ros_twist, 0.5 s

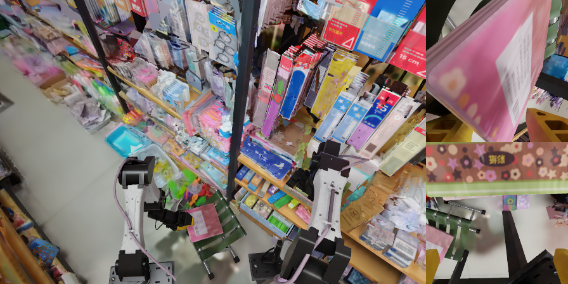R 176 -333 138, 7 -9 -99, -73 -68 1, 94. L 220 92 -213, -19 -76 -62, -2 -63 78, 41. Camera -121 -16 956, 55 -2 -84, -8 -100 -3

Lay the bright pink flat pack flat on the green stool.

right_twist: {linear: {x: 0.000, y: 0.000, z: 0.000}, angular: {x: 0.00, y: 0.00, z: 0.00}}
right_gripper: {position: 0.094}
left_twist: {linear: {x: 0.006, y: 0.070, z: 0.092}, angular: {x: -0.01, y: -0.01, z: 0.01}}
left_gripper: {position: 0.042}
